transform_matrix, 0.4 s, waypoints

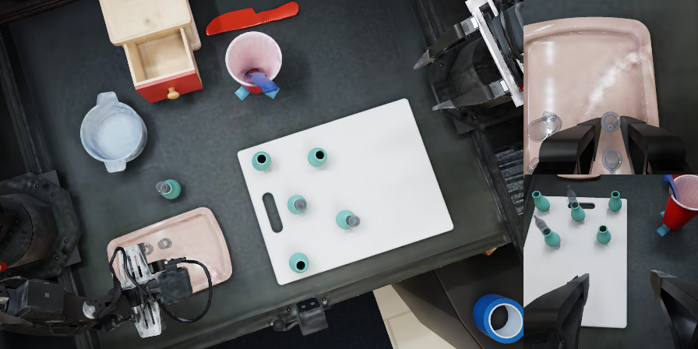R -15 -263 219, -5 76 -65, 100 7 0, 61. L -170 227 16, -2 -38 -92, -100 3 0, 19. Camera -106 25 753, 8 -3 -100, -32 -95 0
right matrix: -0.051 0.997 -0.052 -0.015 0.649 0.073 0.757 -0.263 0.759 0.004 -0.651 0.219; gripper: 0.061
left matrix: -0.031 -0.999 -0.015 -0.170 -0.924 0.034 -0.380 0.227 0.380 0.002 -0.925 0.016; gripper: 0.019

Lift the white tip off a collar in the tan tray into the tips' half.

right matrix: -0.054 0.997 -0.053 -0.015 0.642 0.076 0.763 -0.263 0.764 0.007 -0.645 0.220
left matrix: -0.038 -0.999 -0.016 -0.170 -0.928 0.041 -0.370 0.227 0.370 0.001 -0.929 0.026; gripper: 0.043
